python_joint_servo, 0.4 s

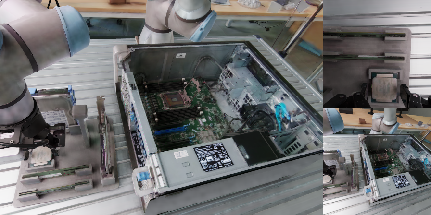R joints 35 -63 102 -130 -92 128, 449 -414 30, 0 0 -100, -5 -100 0, 57. Camera 724 -273 496, -59 30 -75, 29 95 15
arm.servo_j([0.612, -1.092, 1.775, -2.261, -1.601, 2.226])
arm.gripper.move(0.057)

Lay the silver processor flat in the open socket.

arm.servo_j([0.610, -1.088, 1.777, -2.267, -1.601, 2.224])
arm.gripper.move(0.056)
